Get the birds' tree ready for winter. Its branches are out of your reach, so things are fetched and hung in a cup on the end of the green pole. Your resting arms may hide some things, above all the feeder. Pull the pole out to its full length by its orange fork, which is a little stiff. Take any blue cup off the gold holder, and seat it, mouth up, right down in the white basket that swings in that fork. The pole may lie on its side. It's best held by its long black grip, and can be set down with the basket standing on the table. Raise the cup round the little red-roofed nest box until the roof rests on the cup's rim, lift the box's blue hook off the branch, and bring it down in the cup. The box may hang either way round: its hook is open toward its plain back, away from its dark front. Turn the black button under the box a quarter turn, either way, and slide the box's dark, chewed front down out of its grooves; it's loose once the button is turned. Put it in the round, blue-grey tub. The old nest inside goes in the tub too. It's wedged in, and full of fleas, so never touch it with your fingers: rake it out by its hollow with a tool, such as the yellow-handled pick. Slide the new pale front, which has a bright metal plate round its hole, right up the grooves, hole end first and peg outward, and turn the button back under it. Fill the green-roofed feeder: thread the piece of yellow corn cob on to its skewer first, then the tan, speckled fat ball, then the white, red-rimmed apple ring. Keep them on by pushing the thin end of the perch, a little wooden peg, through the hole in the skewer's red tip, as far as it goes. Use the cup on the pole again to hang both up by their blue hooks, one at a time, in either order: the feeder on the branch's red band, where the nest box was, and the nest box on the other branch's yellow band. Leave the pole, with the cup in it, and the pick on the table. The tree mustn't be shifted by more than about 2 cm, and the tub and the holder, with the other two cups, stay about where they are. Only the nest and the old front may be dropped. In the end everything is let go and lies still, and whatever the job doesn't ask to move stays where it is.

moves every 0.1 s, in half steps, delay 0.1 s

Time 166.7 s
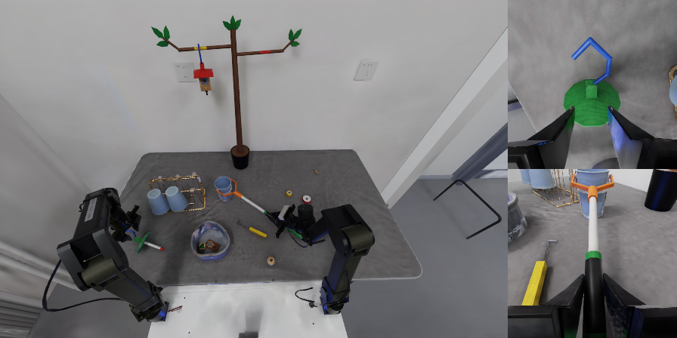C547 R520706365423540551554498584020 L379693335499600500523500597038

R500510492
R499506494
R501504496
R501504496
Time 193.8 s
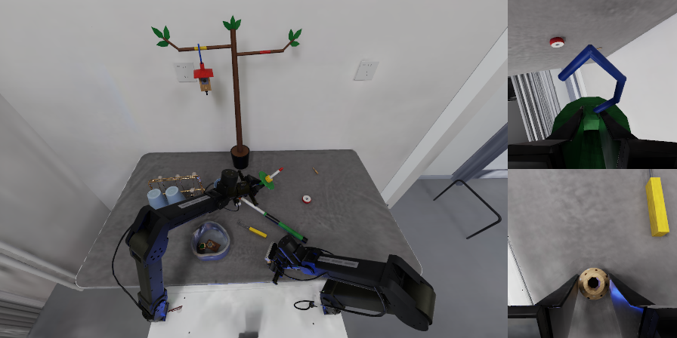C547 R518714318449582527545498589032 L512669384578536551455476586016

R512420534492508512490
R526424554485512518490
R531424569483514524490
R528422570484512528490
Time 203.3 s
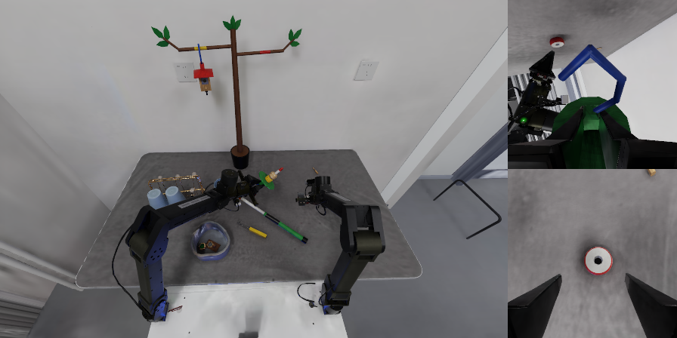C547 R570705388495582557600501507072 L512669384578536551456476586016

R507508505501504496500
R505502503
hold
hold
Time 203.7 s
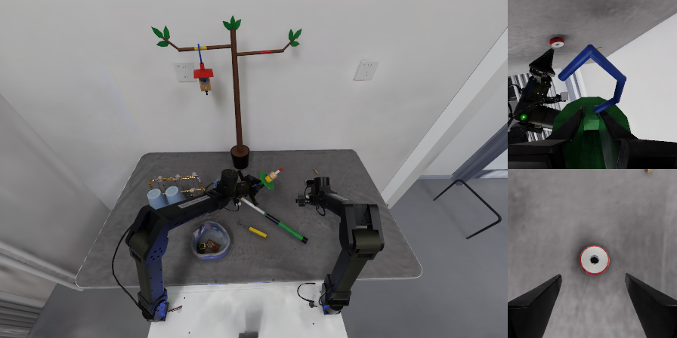C547 R571707388497582557600499506072 L512669384578536551456476586016

hold
R501514514
R501526522
R499528525
R500512518
R500508516504500499495
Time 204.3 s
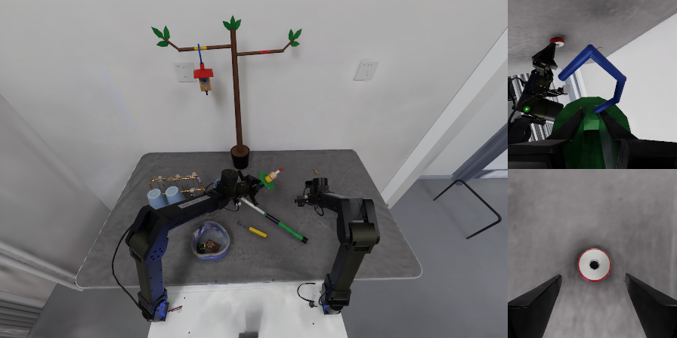C547 R571711391497583556600499506072 L512669384578536551456476586016

R500510516502500500495
R499512515
R501510512
R501510512
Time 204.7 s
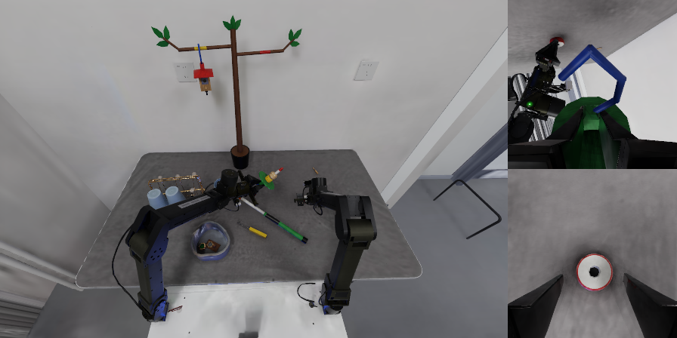C547 R570714393497582556600499506068 L512669384578536551455476586016

R501510512
R499510513
R500506510502502502460
R499502506502502502460
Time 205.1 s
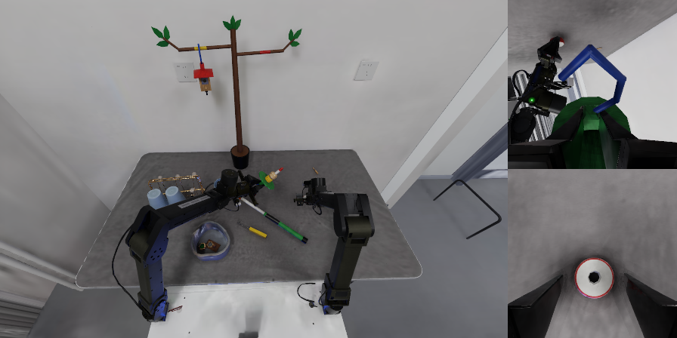C547 R570716395497582557600499506062 L512669384578536551455476586016

R501498504502500500460
R500500500500500500460
R500500500500500500460
R500500500500502500460
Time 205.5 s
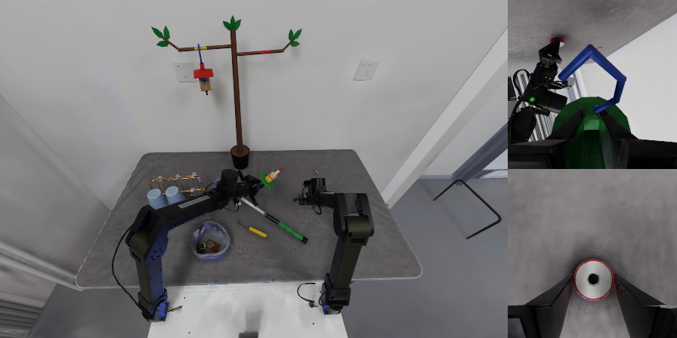C547 R570716395497582557600499506045 L512669384578536551455476586016

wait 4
R498468498500500502490
R496438499501498504490
R480410492501490516490
R465404481500482529490
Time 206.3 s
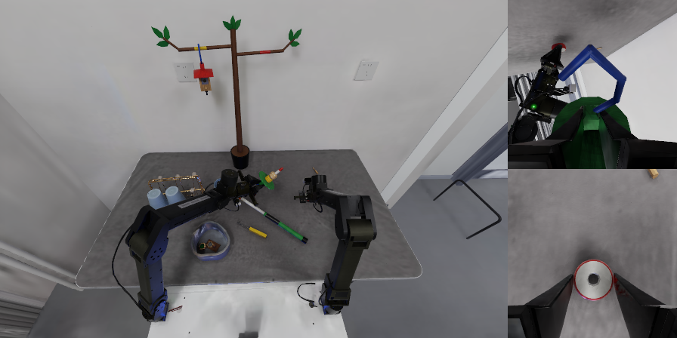C547 R570708395496581558600500507045 L512669384578536551455476586016

R454408469498478535490
R452410468498476537490
R450410468498476537490
R450408470498474537490
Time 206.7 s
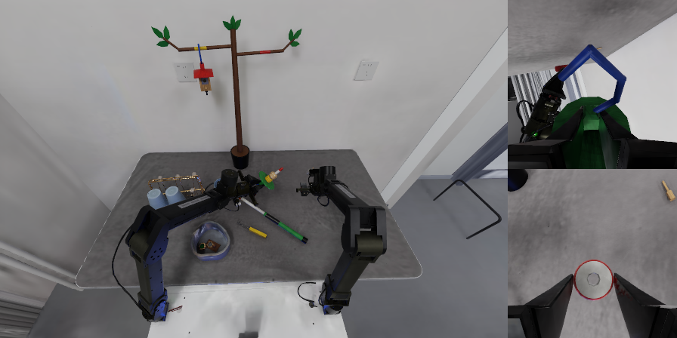C547 R562690392472577557596521518045 L512669384578536551455476586016

R448406468498474539490
R448404468498474539490
R450402466498474539490
R450402466500474539490
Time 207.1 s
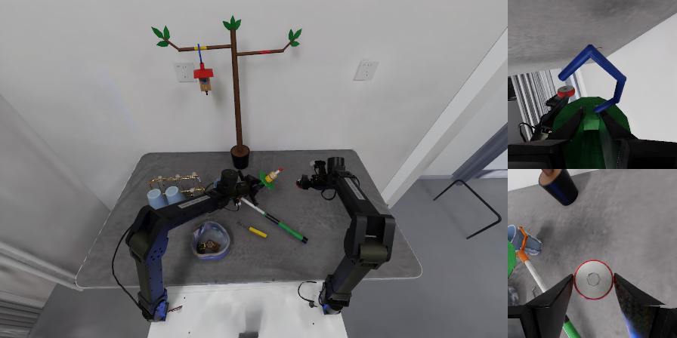C547 R554673388447568551585543530045 L512669384578536551455476586016

R450402466500474539490
R450400468500476539490
R452400468500476539490
R452402468501476541490
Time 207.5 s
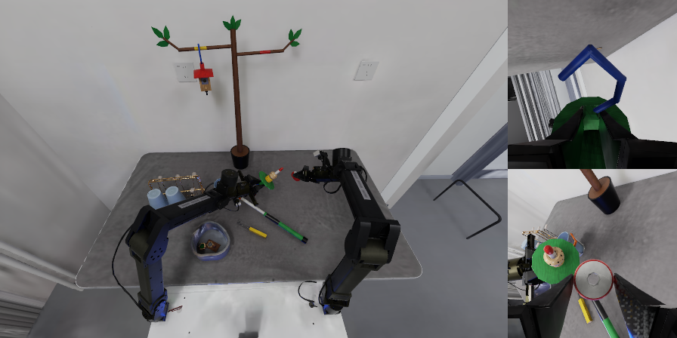C547 R545654383426552543568561542045 L512669384578536551455476586016

R468438476500484527490
R485472487499492513490
R496494493497496505490
R497494495
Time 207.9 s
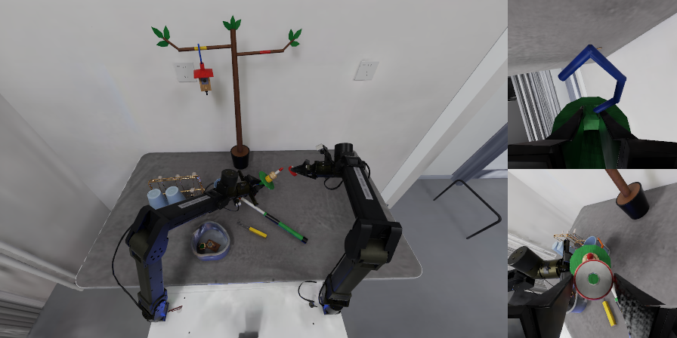C547 R541645381417542537556569546045 L512669384578536551455476586016

R497494495
R497494497
R499494496
R500496498
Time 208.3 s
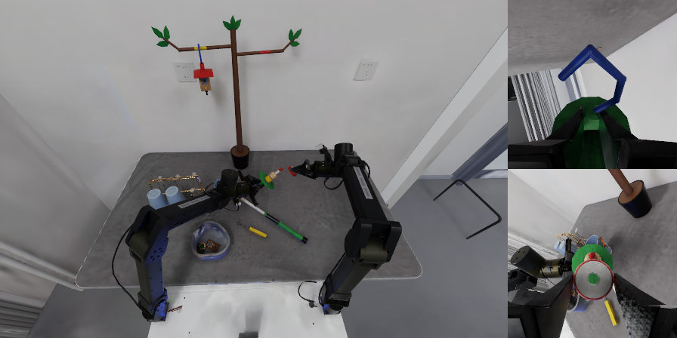C547 R541644380416541536554570547045 L512669384578536551455476586016

hold
hold
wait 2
R492498512
R483498526
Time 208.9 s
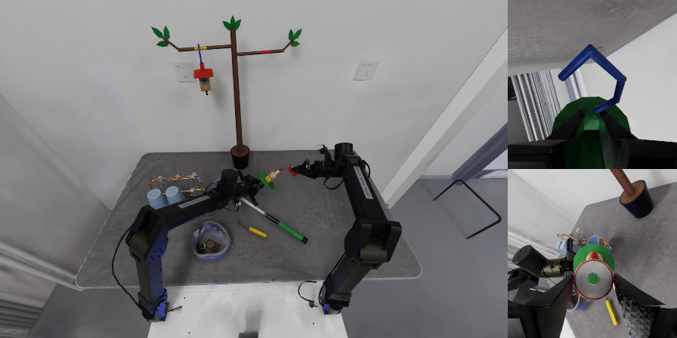C547 R540644380416540536554570547045 L512669384578536551455476586016

R477498536500502498490
R478498538
R480502529
R482508518
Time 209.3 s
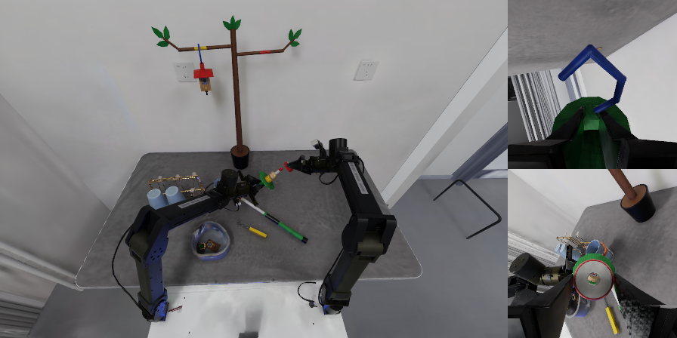C547 R536643386416540535553570547045 L512669384578536551455476586016

R481514508
R482520504
R482522500
R480520500
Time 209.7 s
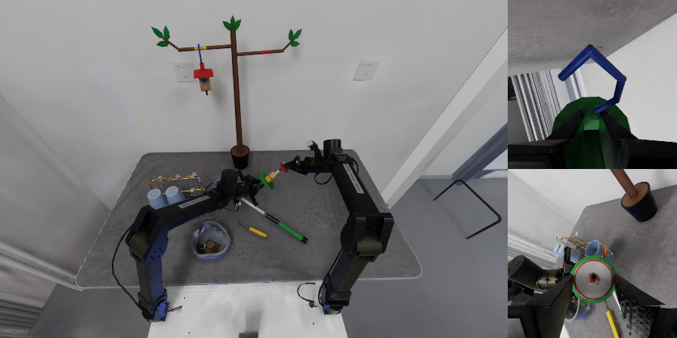C547 R533646386416541535554570547045 L512669384578536551456476586016

R484514501
R485514499
R490512500
R490512500
